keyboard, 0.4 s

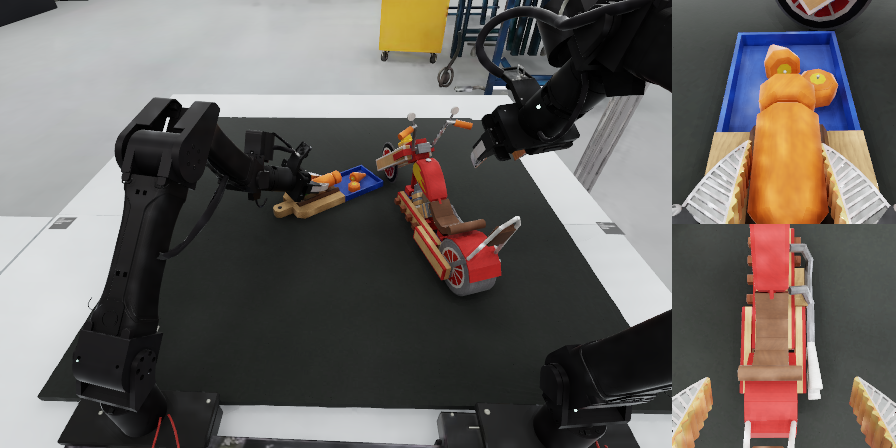R 249 287 488, -14 85 51, 96 0 28, 68. L -49 517 756, 76 42 50, 55 1 -84, 34. Camera 566, -1 66 76, 100 1 0

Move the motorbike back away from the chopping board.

R> a17 f38 w39 i7 j2 x4 L> f4 e1 x33
